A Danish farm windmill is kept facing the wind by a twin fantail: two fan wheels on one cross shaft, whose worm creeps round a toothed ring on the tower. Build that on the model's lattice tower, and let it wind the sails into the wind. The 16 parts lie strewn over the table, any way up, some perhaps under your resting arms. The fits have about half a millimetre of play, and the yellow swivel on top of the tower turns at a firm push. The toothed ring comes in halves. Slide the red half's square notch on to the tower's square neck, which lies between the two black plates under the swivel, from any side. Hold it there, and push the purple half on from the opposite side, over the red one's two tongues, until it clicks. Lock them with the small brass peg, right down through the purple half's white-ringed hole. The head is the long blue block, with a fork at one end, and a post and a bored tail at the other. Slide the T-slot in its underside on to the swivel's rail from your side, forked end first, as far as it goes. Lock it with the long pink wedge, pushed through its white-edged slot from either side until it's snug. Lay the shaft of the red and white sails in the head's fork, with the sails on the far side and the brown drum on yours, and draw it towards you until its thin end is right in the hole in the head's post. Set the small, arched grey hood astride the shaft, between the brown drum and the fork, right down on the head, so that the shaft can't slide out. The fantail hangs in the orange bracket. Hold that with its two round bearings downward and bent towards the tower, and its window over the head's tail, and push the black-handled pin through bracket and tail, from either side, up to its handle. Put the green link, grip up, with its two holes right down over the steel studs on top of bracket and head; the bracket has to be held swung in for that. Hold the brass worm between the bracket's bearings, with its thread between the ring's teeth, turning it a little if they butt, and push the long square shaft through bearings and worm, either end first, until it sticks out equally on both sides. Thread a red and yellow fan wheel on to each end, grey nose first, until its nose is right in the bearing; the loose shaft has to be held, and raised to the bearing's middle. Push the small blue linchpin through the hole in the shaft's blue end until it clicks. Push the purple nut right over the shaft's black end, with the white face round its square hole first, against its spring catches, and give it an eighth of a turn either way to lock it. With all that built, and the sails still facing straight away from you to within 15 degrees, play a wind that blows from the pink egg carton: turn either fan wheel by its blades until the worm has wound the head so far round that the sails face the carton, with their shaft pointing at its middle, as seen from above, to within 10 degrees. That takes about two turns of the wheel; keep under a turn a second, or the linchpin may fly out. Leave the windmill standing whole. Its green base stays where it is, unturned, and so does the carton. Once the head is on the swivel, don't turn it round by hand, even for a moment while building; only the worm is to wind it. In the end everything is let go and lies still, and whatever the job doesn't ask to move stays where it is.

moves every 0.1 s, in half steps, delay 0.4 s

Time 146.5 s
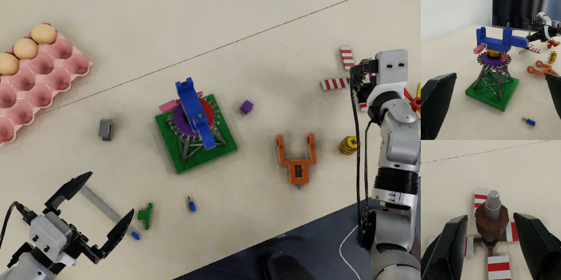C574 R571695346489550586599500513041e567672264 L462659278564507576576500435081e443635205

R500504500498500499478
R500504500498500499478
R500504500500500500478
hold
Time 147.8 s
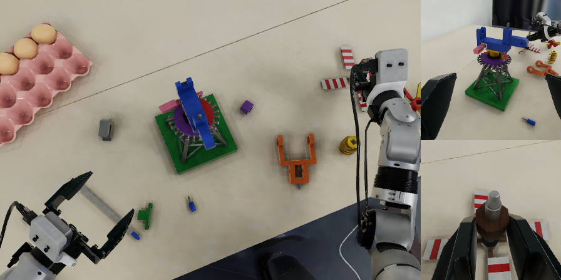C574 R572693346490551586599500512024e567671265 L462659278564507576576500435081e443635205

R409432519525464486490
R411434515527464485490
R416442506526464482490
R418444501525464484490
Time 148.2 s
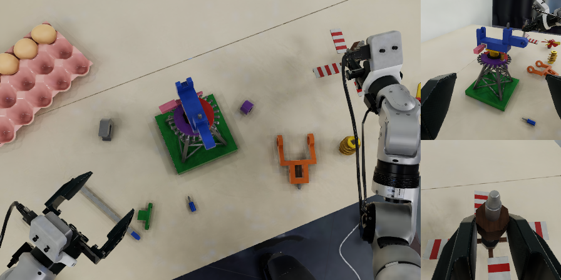C574 R562681349480544588596494525024e566669267 L462659278564507576576500435081e443635205

R442458499520476488490
R442458495520476488490
R435454490520472486490
R449462493517478489490
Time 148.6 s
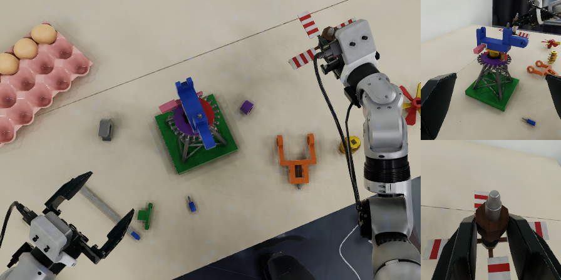C574 R547672351464535587588481544024e565668269 L462659278564507576576500435081e443635205

R448462491517476489490
R440460488520472486490
R428454481524466483490
R425454478524466481490
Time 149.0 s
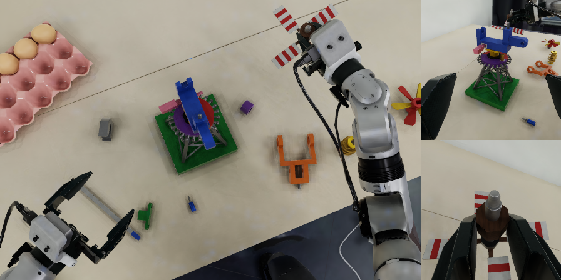C574 R536667350453530583578469555024e565667270 L462659278564507576576500435081e443635205

R426454476524466481490
R428456477524466481490
R430460475525466480490
R432464476523466479490
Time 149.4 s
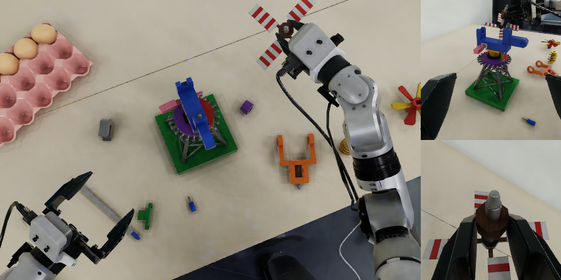C574 R526662348442527577564457563024e564665272 L462659278564507576576500435081e443635205

R436468476521466478490
R439470475521468478490
R444474474521468478490
R445476475521470478490
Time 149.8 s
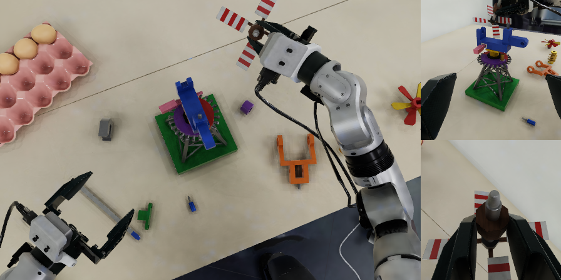C574 R513656343430525566543441568024e563662274 L462659278564507576576500435081e443635205

R449478476521470478490
R454480476520470476490
R458482475520470476490
R462484477520472476490
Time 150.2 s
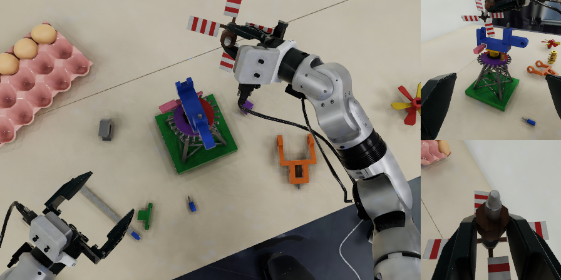C574 R501653338421529554519428567024e561657277 L462659278564507576576500435081e443635205

R466488476520474476490
R469490475521474474490
R471492476521474474490
R473492477521474474490
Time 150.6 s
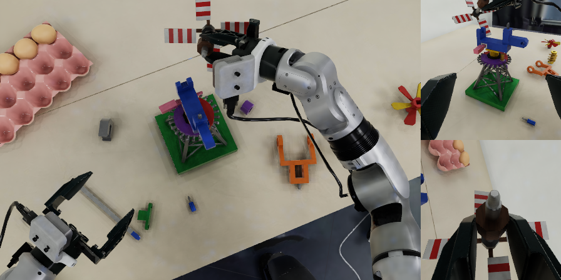C574 R493651333417536542495419559024e558652280 L462659278564507576576500435081e443635205

R477496476519474473490
R480498475519476473490
R484500475520476471490
R486500475520476471490
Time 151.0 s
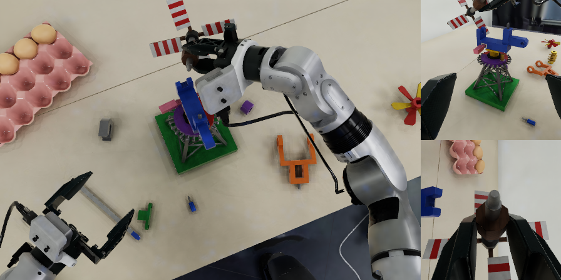C574 R487651328418546533471416545024e555647282 L462659278564507576576500435081e443635205

R487500478520478471490
R489502479521478472490
R491502479521478472490
R491500479520478471490
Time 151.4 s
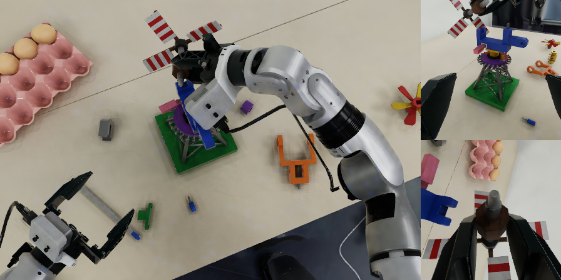C574 R484653324423558527449419529024e552643283 L462659278564507576576500435081e443635205

R490498481520480471490
R494498483520480471490
R497498486520482471490
R498498489520482471490
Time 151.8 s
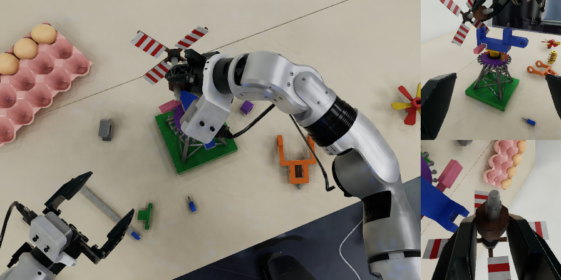C574 R482655320432570524430429510024e548639283 L462659278564507576576500435081e443635205

R499496491522482470490
R502494494522482470490
R508492501521484467490
R511490504521486467490
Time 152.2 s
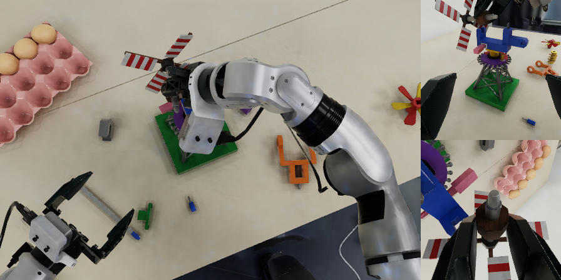C574 R481657316444579525417444492024e544635282 L462659278564507576576500435081e443635205

R518488513521490467490
R523488519523490468490
R526490523524492466490
R526496521523492468490
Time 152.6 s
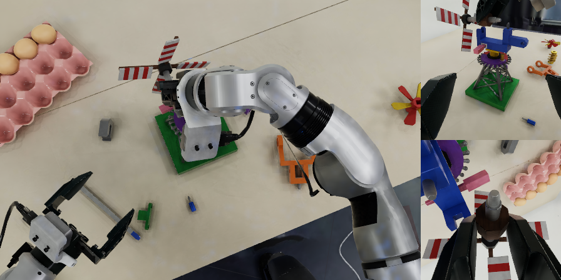C574 R482657315458586531410465475024e539630281 L462659278564507576576500435081e443635205

R518496515514496480490
R509500510507498492490
R500502504503500499490
R499506502502500501490
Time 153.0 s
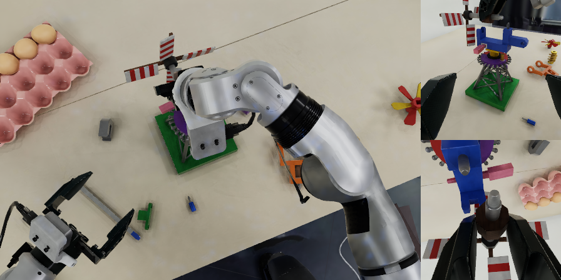C574 R486657317474588540407489464024e535625279 L462659278564507576576500435081e443635205

R499506504504502501490
R497506503504500501490
R499504504
hold
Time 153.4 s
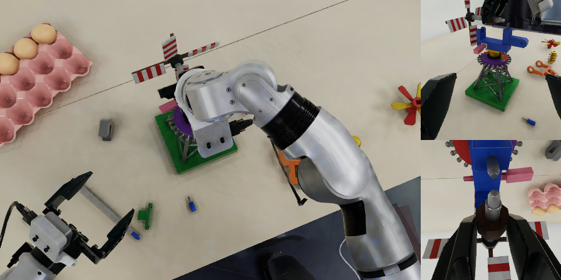C574 R488659319480588544408498462024e533625278 L462659278564507576576500435081e443635205

R497494503
R495490502
R497490503
R496490500
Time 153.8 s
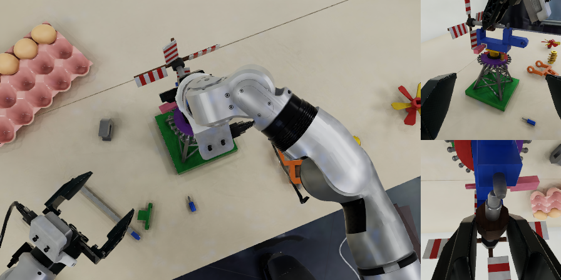C574 R488662319481588545408500461024e534627279 L462659278564507576576500435081e443635205

R496490500
R496490500
R497492501
R497494501
R498496499
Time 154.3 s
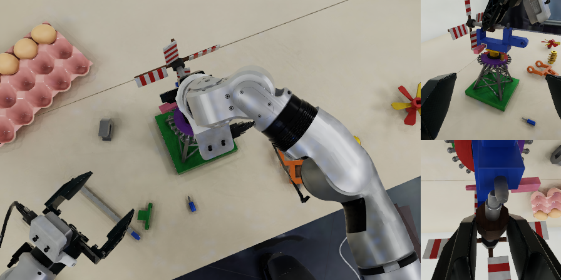C574 R488662319481587545408500461024e535627279 L462659278564507576576500435081e443635205

hold
hold
hold
R498502499
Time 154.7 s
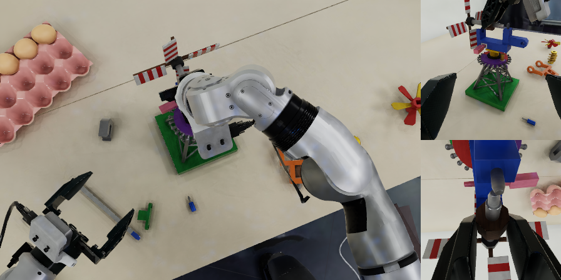C574 R488661319480587545408499461024e535627279 L462659278564507576576500435081e443635205

R498506499501500498490
R499508502
R501512503
R503514503
R503516503500502496490
R502514501
R504514501
R506510502
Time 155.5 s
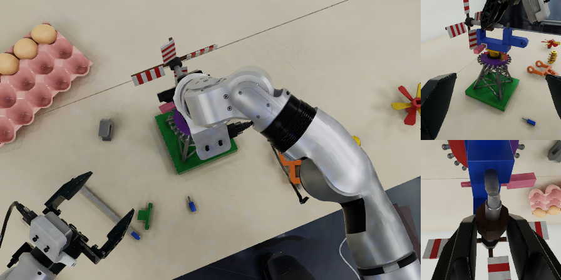C574 R487662319480587545408499461024e534627279 L462659278564507576576500435081e443635205

R506512502
R506514502
R504514501
R504514500
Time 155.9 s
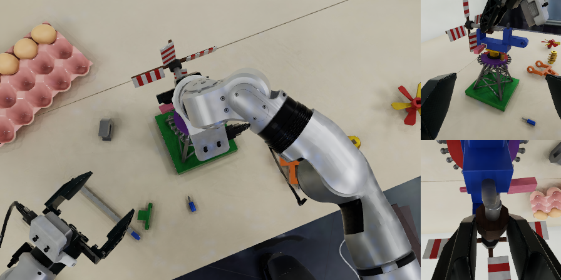C574 R487663319481587545408500462024e534627279 L462659278564507576576500435081e443635205

R505512498
R504510495
R505506493
R505504493
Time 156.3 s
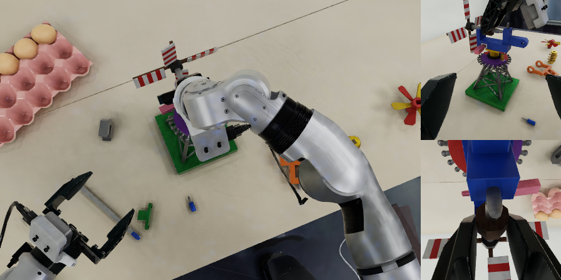C574 R487664319481587545407500462024e534628279 L462659278564507576576500435081e443635205

R503504493
R503504493
R504504491
R504504489
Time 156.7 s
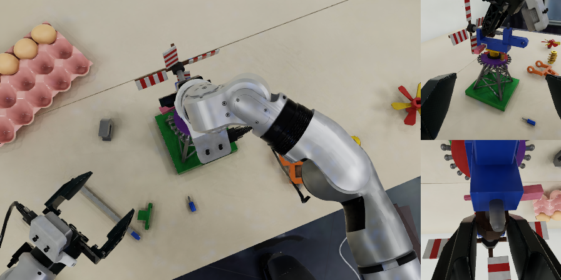C574 R488665319482587546408501462024e536629280 L462659278564507576576500435081e443635205

R502504488
R500500500500500500490
R500500500
hold
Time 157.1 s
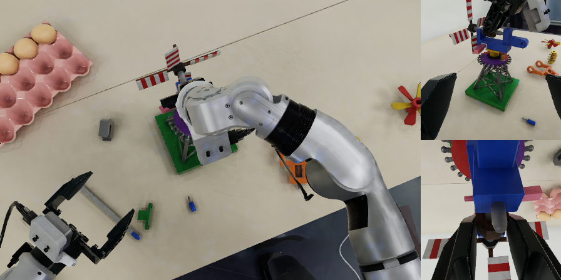C574 R488665318482586547407500463024e537630280 L462659278564507576576500435081e443635205

hold
hold
R500500500
R499500502
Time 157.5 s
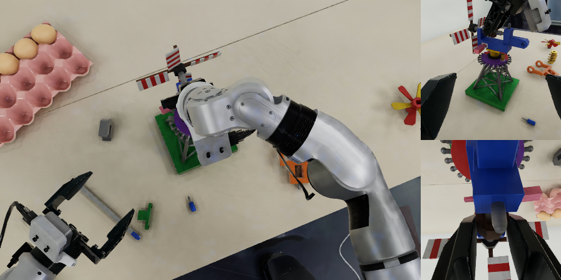C574 R488665318482586547407500464024e537631281 L462659278564507576576500435081e443635205

R499502502
R500504500501496496490
hold
hold
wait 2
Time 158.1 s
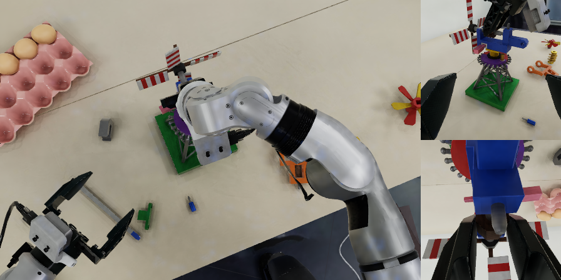C574 R488665318482587547407500464024e537630280 L462659278564507576576500435081e443635205

R501502498
R501500496
R502500494
R505502493497500501490
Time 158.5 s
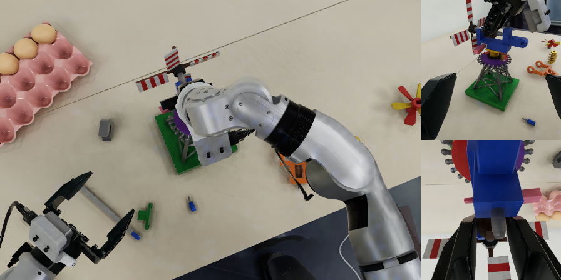C574 R488665318482587547407501462024e537630280 L462659278564507576576500435081e443635205

R503502493
R504502491
R501502492
R498502493496500500490
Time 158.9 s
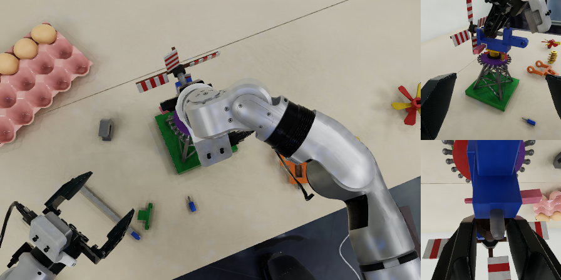C574 R489665318483586548408503462024e538631281 L462659278564507576576500435081e443635205

R500504496
R500502496
hold
hold
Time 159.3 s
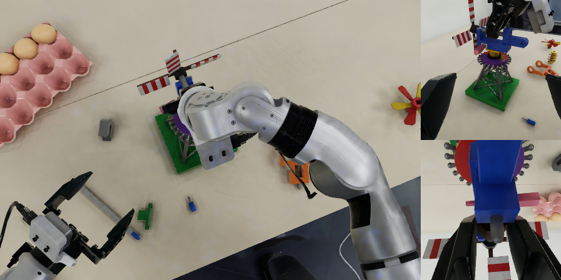C574 R489665317482586547408502461024e538631281 L462659278564507576576500435081e443635205

R500502500
R500500500500500500490
R500500500501500498525
R500500500501500498525
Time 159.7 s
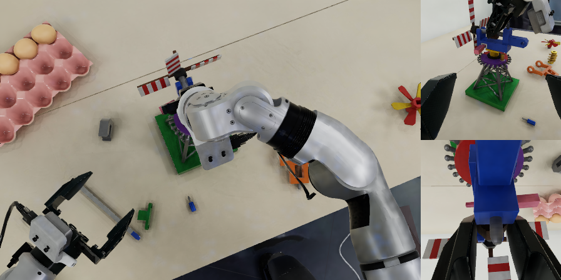C574 R489666316483587546408502462024e538631281 L462659278564507576576500435081e443635205

R501500503500500500520
R501500503
hold
hold
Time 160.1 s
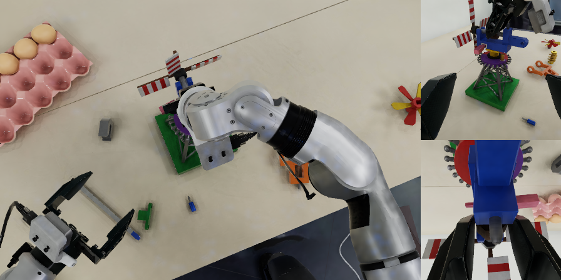C574 R489666316483587546408502461036e538631281 L462659278564507576576500435081e443635205

hold
R505478487
R512454475
R515438461493504508500 L492518516490490503500
R518432453484508513500 L484536530480480507500
R514452465485506511500e532466501 L487534527480484507500
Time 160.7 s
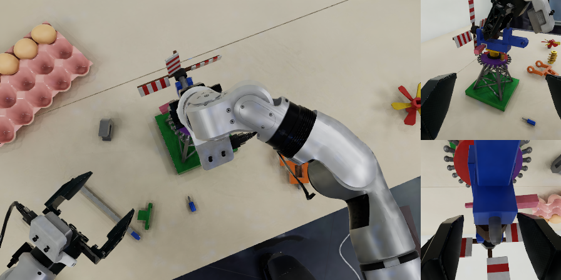C574 R489665316483587546408503462048e538631281 L462659278564507576576500435081e443635205

R512476475479508516500e535472503 L485542528476482508500
R519502484473514520500 L482548536473478509500
R523514485465520525535 L477558543468472511500
R522510487464520527535 L475562542467470513500
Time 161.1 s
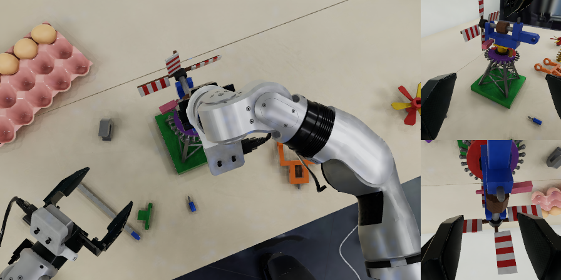C574 R493655312482588544406499465048e543628282 L460662281559512580581498441081e443635206

R518504487466520528521e545500500 L474562539465470512460
R518504487466520528505e548496497 L474560539465472512460
R521508489467520526500 L472560541465472514464
R518510486464518527500 L470560540466472515483
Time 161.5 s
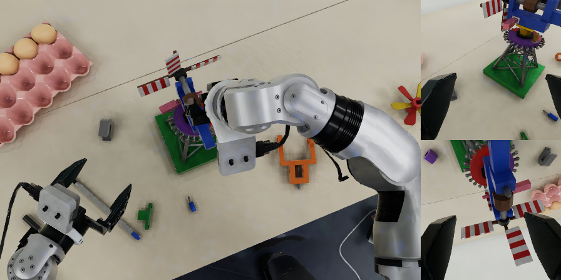C574 R498654310476591533404484477069e550626282 L458669288547528584588494453081e443637210

R520508488464520527500 L469560537466470515494
R515502489465520530500 L469560537466470515500
R515500489467520530500 L470558540466470515500
R517500489467520530500e543506489 L467558541466470515500
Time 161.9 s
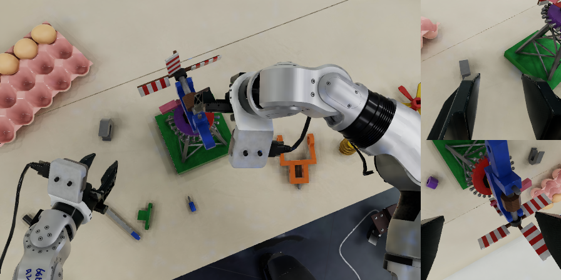C574 R503655309466592520406466495082e558626282 L454679296530547583595493470035e443641217

R517498489467520530500e542504486 L470552538474478512500
R519502490465520530500 L476546534483486511500
R518506487465520530500 L483526521493492508500
R519502490465520530500 L491508512498498506500
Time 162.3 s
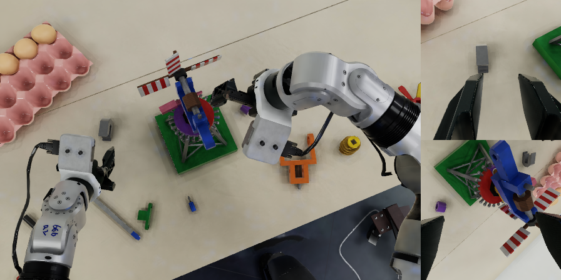C574 R507656309454588508413453515082e566629281 L450689304512564576599495488031e446645229

R516496491467520530500 L497496507
R516494491467520530500 L503492508
R518494492469520531500 L507492509
R518492492469520531500 L507492509
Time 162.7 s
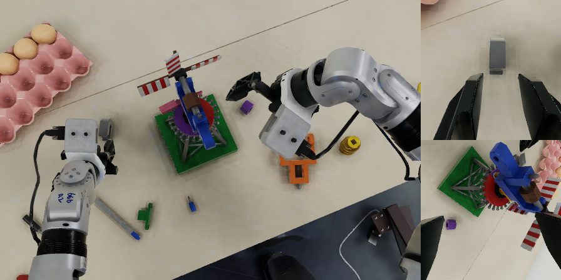C574 R512658308441581499425445537082e573631278 L447696308503572570600498497031e451648238

R517492494469520531500 L504494506
R517490494469520531500 L503498503
R517492494469520531500 L504498501
R517490494469522531500
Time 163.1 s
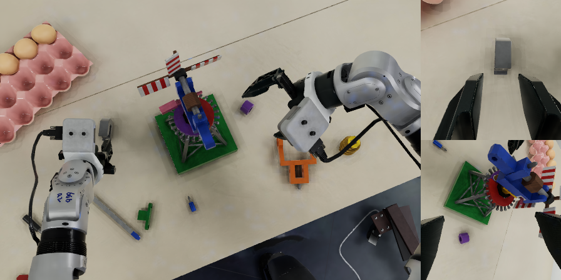C574 R516659307429570494440444557082e579633275 L446696309502572570600499498031e452648238

R519490496468522533500
R519490496468522533500
R520488499469522531500
R522488500471522532500
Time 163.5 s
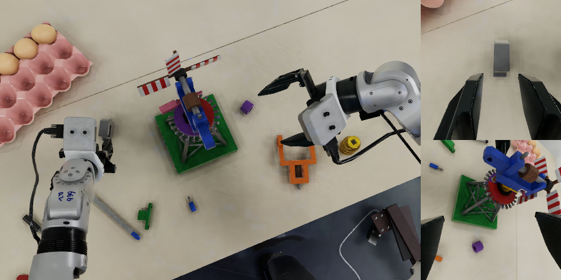C574 R521660306418556492458448574082e584634271 L447696309502571570600500497031e452647239

R522488500471522532500
R523490500469522531500
R523488500470522529500
R525492501470522529500
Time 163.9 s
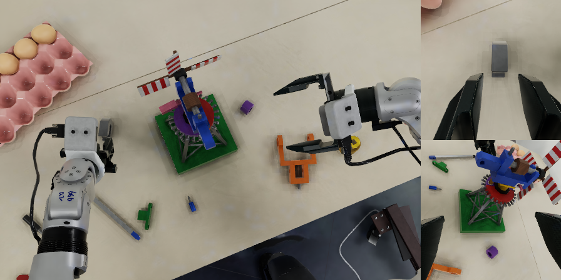C574 R525660306408539496479461590082e588635267 L447696309503571570600500496031e452647239

R517494500480516520500
R516494502482516519500
R516496502482514519500
R519498501480516518500
